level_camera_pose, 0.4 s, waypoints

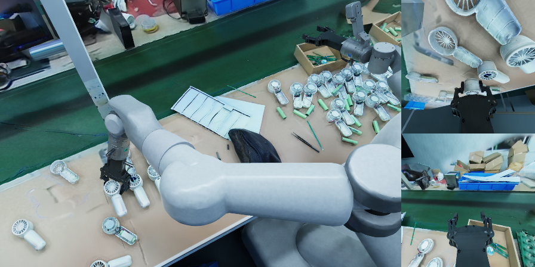R 409 751 871, -57 26 78, 81 3 59, 70. L -264 854 324, -25 90 -35, 91 9 -41, 47. Camera 903, 0 86 51, 100 0 0
R602688468443526578581503559070 L434714331475590465591509459047

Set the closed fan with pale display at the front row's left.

L434719330475590464591509458060
